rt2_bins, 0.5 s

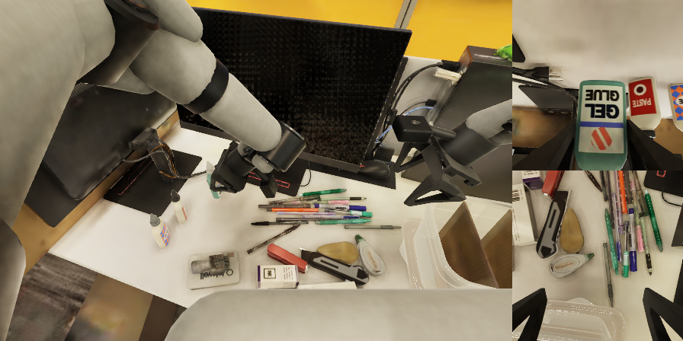R 363 -212 192, 5 43 -90, 99 -12 0, 78. L 461 149 89, 17 59 -79, -97 24 -3, 41. Base. Camera 61 60 538, 69 0 -72, 0 -100 0

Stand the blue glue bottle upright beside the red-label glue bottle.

0 128 128 128 128 128 128 33 137 147 109 152 126 120 159 128 128 128
